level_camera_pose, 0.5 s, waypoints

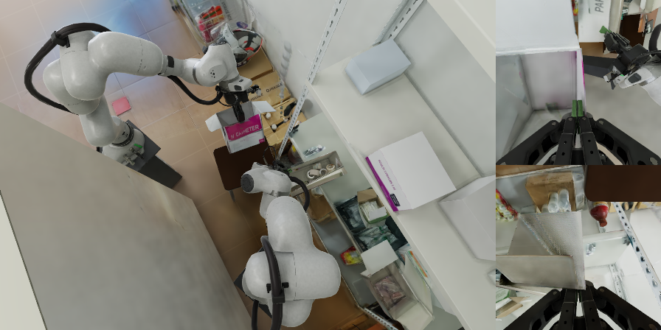R 179 1251 261, 56 78 29, -40 -6 92, 5. L -34 1135 444, 24 73 -64, 26 -68 -69, 4. Camera 2141, -1 97 23, 100 1 0
R545813315556578529460494592005 L492784361524573436526432431004

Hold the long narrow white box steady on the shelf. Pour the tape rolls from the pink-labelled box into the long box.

R563817325555579528460496592000 L492796348517588456533452418000
